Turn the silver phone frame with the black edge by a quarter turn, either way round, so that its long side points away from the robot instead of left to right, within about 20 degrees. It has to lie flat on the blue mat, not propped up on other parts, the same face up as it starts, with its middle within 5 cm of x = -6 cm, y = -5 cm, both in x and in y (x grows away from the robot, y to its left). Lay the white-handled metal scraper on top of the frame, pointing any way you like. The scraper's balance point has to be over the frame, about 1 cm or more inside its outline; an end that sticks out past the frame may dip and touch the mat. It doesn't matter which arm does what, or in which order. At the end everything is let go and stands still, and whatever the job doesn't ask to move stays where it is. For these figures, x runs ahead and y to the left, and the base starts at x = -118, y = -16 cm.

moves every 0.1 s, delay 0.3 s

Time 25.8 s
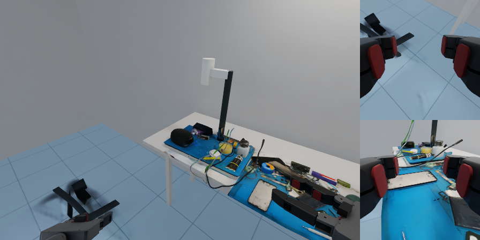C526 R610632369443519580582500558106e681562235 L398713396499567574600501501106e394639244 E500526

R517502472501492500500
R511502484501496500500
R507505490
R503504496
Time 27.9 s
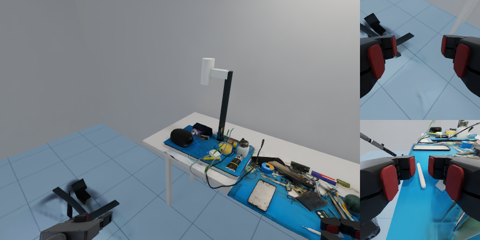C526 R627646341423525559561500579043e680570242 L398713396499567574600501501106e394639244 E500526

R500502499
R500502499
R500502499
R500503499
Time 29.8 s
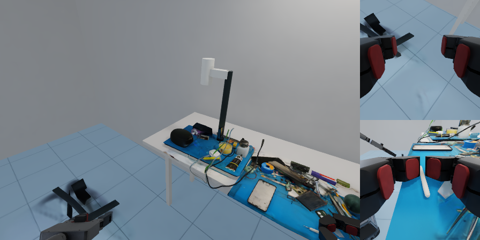C526 R623647344423525559561501580002e680569243 L398713396499567574600501501106e394639244 E500526

R500488500
R500484500
R500489500
R501497500
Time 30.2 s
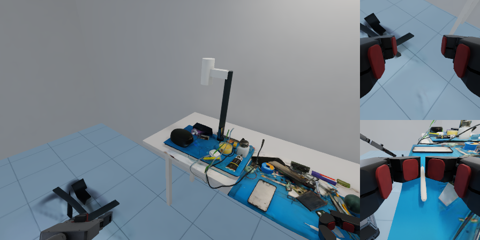C526 R622645345423525558561501580002e681568242 L398713396499567574600501501106e394639244 E500526

hold
hold
hold
R494498507500502500499
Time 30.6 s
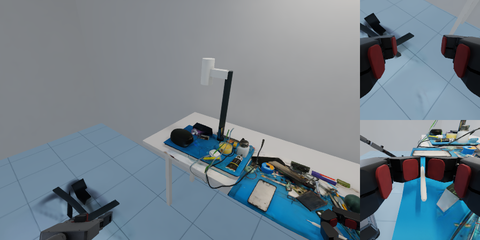C526 R622641345423525559561500579002e681565240 L398713396499567574600501501106e394639244 E500526

R488495515500503500499
R480494527500505500499
R474495537500506500499
R470496540500506500499
R470497540500506500499
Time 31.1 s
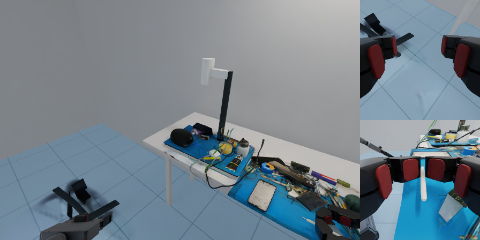C526 R617640351426526562564500577002e681564240 L398713396499567574600501501106e394639244 E500526

R470499540500506500499
R470500540500505500499
R469501540500506500499
R469501541500506500499
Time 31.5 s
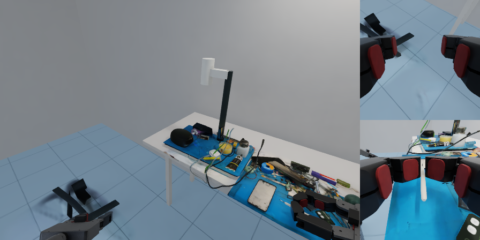C526 R604639367431526568570500571002e681566242 L398713396499567574600501501106e394639244 E500526

R474504533500506500499
R480504527500506500499
R487506516500505500499e497505514
R492507509500504500499e498503510
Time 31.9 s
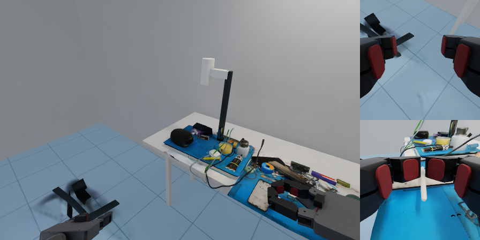C526 R593639381436526573575500566002e680571247 L398713396499567574600501501106e394639244 E500526

R499504506500503501499
R500503502
R499503499
R499502500
